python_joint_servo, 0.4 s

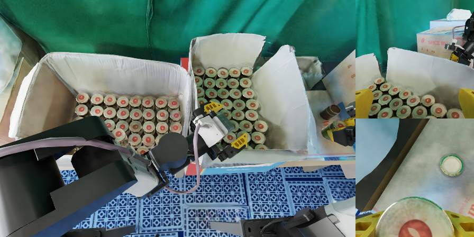R joints -59 139 93 -50 -38 -91, 300 -576 289, 50 39 -78, 52 -85 -9, 47. L joints -59 120 40 83 0 3, 258 -148 461, 52 -85 5, -85 -52 -6, 84. Camera 53 5 888, 46 -5 -89, -5 -100 3
right.servo_j([-1.037, 2.419, 1.621, -0.878, -0.670, -1.583])
right.gripper.move(0.047)
left.servo_j([-1.024, 2.102, 0.706, 1.441, 0.002, 0.056])
left.gripper.move(0.084)

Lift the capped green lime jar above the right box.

right.servo_j([-1.047, 2.260, 1.786, -1.157, -0.734, -1.768])
right.gripper.move(0.040)
left.gripper.move(0.083)
